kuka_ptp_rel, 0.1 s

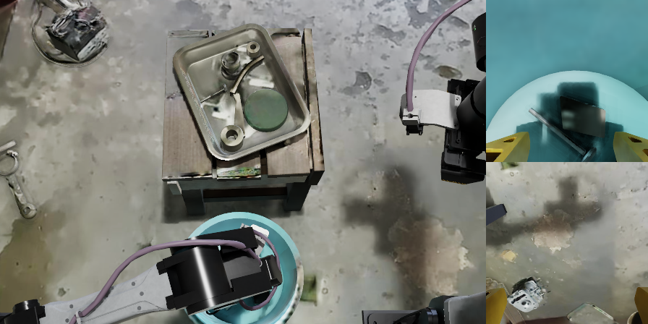R joints -3 93 81 -78 1 -81, 285 -329 493, -1 -1 -100, 98 -21 -1, 91. L joints -73 164 62 31 -21 -45, 167 -14 68, 45 -18 -88, -40 -91 -1, 55. Camera 16 -4 1201, 32 0 -95, -1 -100 0

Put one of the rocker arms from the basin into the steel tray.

L: PTP_REL {A1 -0.13, A2 0.47, A3 0.33, A4 0.34, A5 -0.12, A6 0.09}
L: GRIP(54.6)
